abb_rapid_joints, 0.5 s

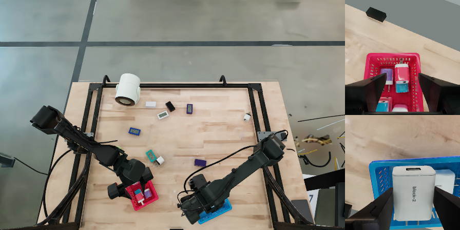R joints 34 126 112 -76 0 104, -244 -108 99, 0 0 -100, 35 -94 0, 37. L joints -27 88 48 -17 22 -151, -225 170 89, -56 -28 -78, -45 89 0, 53. Camera -292 21 1027, 43 0 -91, 0 -100 0
T_ROB_R: MoveAbsJ [34.4,126.2,112.2,-76.0,-0.5,103.6], vmax, fine, tool0;
T_ROB_R: g_MoveTo 37.4;
T_ROB_L: MoveAbsJ [-27.3,88.0,47.7,-16.7,21.7,-151.0], vmax, fine, tool0;
T_ROB_L: g_MoveTo 53.2;

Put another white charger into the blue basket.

T_ROB_R: MoveAbsJ [37.1,128.7,115.8,-77.0,-0.5,104.2], vmax, fine, tool0;
T_ROB_R: g_MoveTo 0.0;
T_ROB_L: g_MoveTo 53.9;
